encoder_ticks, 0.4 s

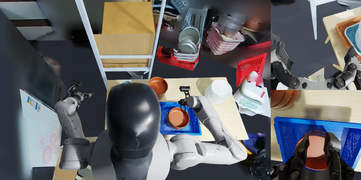R joints -99 -17 94 -111 -12 18 59, 377 -404 162, 37 11 -92, 1 -99 -12, 36. L joints 83 -85 -116 -118 61 -34 -70, 457 339 253, 78 -23 -58, -28 -96 -1, 121. Camera -43 -7 1246, 45 -3 -89, -3 -100 2
920,1858,3122,790,1915,2255,2715,36,2988,1085,726,710,2740,1659,1249,121

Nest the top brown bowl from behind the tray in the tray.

1374,1697,2813,907,1763,2285,2879,37,2988,1085,726,710,2740,1659,1249,121
